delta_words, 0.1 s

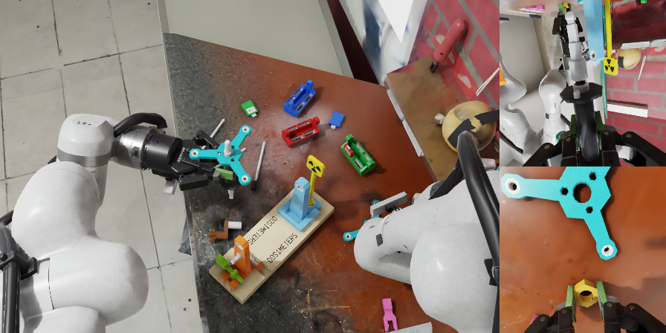R 331 1195 453, -1 100 0, 87 1 50, 30. L -40 989 588, 96 0 -27, 27 1 96, 23. Camera 1208, 0 86 51, 100 0 0

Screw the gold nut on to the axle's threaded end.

R left 1 up 22 away 1 tipaway 0 close 30 L right 0 tipaway 0 close 23
